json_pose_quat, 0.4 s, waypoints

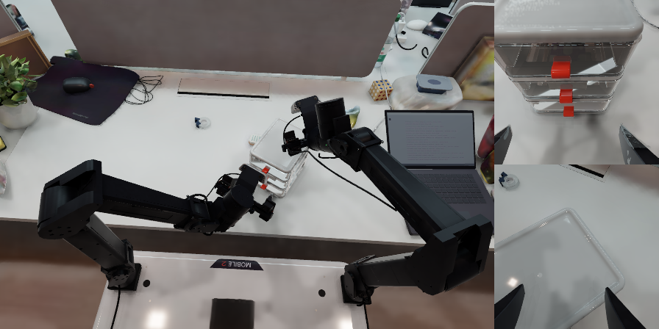R 356 -144 205, 65 31 -70, 43 -90 0, 70. L 234 -31 107, 75 -44 -49, -51 -86 1, 87. Camera -164 -14 828, 55 1 -83, 5 -100 2
{"right": {"position": [0.356, -0.144, 0.205], "rotation": [0.085, -0.899, -0.202, -0.380], "gripper": 0.070}, "left": {"position": [0.234, -0.031, 0.107], "rotation": [0.135, 0.835, -0.224, 0.485], "gripper": 0.087}}

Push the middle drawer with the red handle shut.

{"right": {"position": [0.359, -0.142, 0.220], "rotation": [0.090, -0.889, -0.202, -0.402]}, "left": {"position": [0.230, -0.024, 0.098], "rotation": [0.122, 0.840, -0.230, 0.477]}}
